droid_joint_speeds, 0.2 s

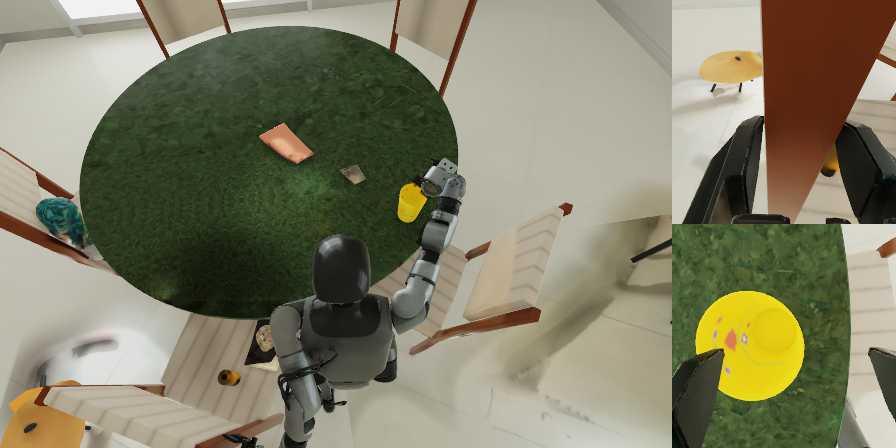R joints -103 -45 -3 76 91 71 -72, 398 -256 178, 37 -14 -92, -64 -76 -14, 81. L joints 60 -9 36 47 -96 -34 -71, -279 312 43, 26 91 -31, 96 -25 9, 40. Camera -175 7 1029, 48 3 -88, 1 -100 -2

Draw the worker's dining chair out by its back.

[0.00, 0.00, 0.00, 0.00, 0.00, 0.00, 0.00, 0.00, -0.16, 0.04, 0.14, 0.47, -0.14, 0.06, -0.34, 1.00]
